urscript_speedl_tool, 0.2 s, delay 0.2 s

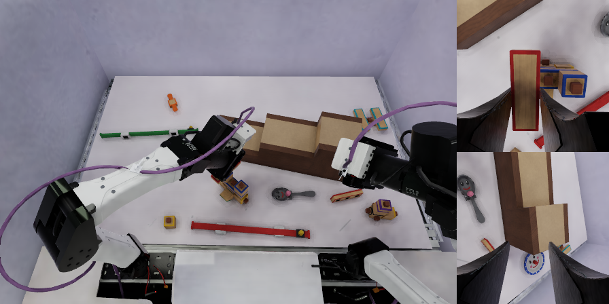R 260 531 293, -50 57 65, 29 -60 75, 45. L -21 708 363, 40 81 42, 71 1 -70, 31. Camera 836, -2 86 51, 100 2 0

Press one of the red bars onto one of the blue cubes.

speedl(in_tool([0.000, 0.000, 0.000, 0.00, 0.00, 0.00]), a=5) # right
rq_move(112) # right
speedl(in_tool([-0.001, 0.000, 0.002, 0.00, 0.00, 0.00]), a=5) # left
rq_move(255) # left
